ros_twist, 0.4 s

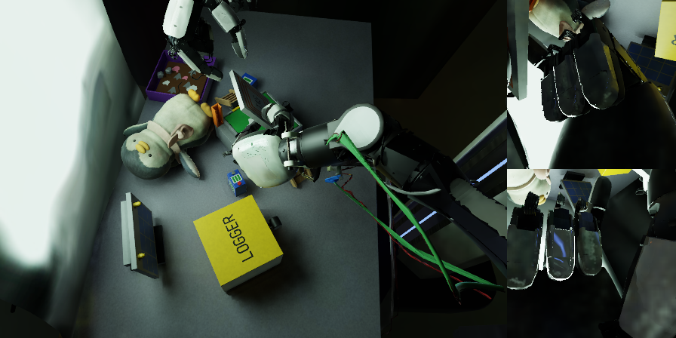R 513 -63 236, -60 73 -33, -77 -41 49, 41, tips 41 105 70, 45 39 75, 24 75 5, 38 73 -10, 51 70 -25. L 453 28 194, 37 -93 -8, 71 34 -62, 8, tips 35 -86 72, 37 -51 74, 22 -73 12, 37 -72 -1, 51 -71 -14. Camera 461 380 678, 1 -46 -89, -100 -2 0

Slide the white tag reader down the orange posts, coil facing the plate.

right_twist: {linear: {x: -0.007, y: 0.027, z: 0.003}, angular: {x: -0.10, y: 0.08, z: -0.06}}
right_gripper: {position: 0.038}
right_thumb: {thumb_x: 0.000, thumb_y: 0.000, thumb_z: 0.000}
right_index: {index_x: 0.000, index_y: 0.000, index_z: 0.000}
right_middle: {middle_x: 0.000, middle_y: 0.000, middle_z: 0.000}
right_ring: {ring_x: 0.000, ring_y: 0.000, ring_z: 0.000}
right_little: {little_x: 0.000, little_y: 0.000, little_z: 0.000}
left_twist: {linear: {x: 0.005, y: -0.027, z: 0.007}, angular: {x: 0.03, y: -0.12, z: 0.00}}
left_gripper: {position: 0.000}
left_thumb: {thumb_x: 0.000, thumb_y: 0.000, thumb_z: 0.000}
left_index: {index_x: 0.000, index_y: 0.000, index_z: 0.000}
left_middle: {middle_x: 0.000, middle_y: 0.000, middle_z: 0.000}
left_ring: {ring_x: 0.000, ring_y: 0.000, ring_z: 0.000}
left_little: {little_x: 0.000, little_y: 0.000, little_z: 0.000}
